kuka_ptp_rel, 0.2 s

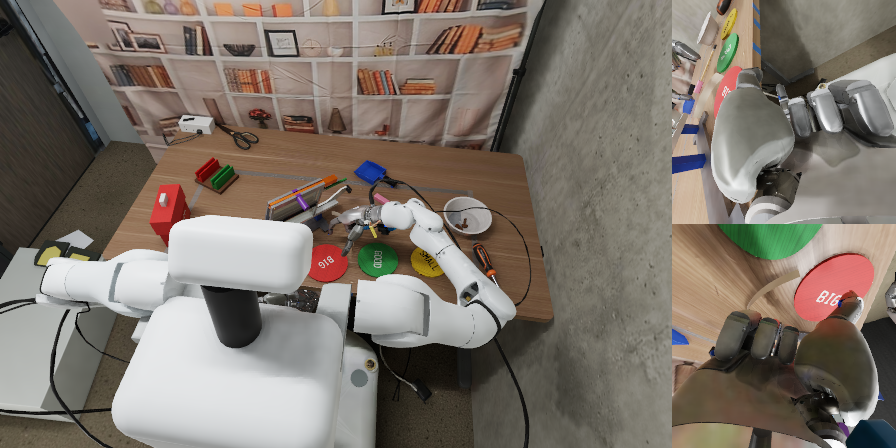R joints -40 -55 -34 -106 -18 16 41, 435 -89 63, -27 15 -95, -86 -47 17, 92, tips -77 -114 230, -76 -223 229, -31 -148 132, -10 -150 128, 9 -157 121. L joints 35 74 91 -138 -94 -6 39, 243 10 9, 15 -99 -5, -4 5 -100, 30, tips -60 150 218, -59 191 219, -28 156 122, -8 158 118, 12 163 109. Camera -287 -155 1106, 61 7 -79, 11 -99 0

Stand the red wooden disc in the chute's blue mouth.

R: GRIP(94.2)
L: PTP_REL {A1 0.17, A2 -0.62, A3 -0.25, A4 -0.18, A5 -2.87, A6 -1.59, A7 1.85}
L: GRIP(33.4)
